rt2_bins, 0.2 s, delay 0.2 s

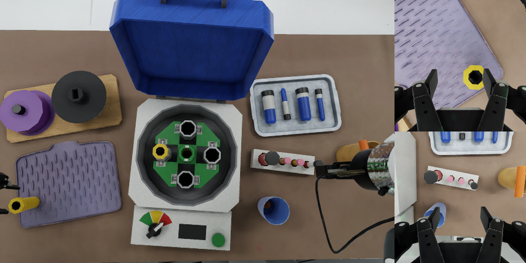R 448 -319 271, 0 0 -100, 7 -100 0, 67. L 370 500 140, -14 -38 -92, -93 36 0, 64. Camera 444 9 851, 16 -2 -99, 0 -100 2

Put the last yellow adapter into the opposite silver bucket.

0 128 128 128 128 128 128 62 126 130 124 130 128 127 67
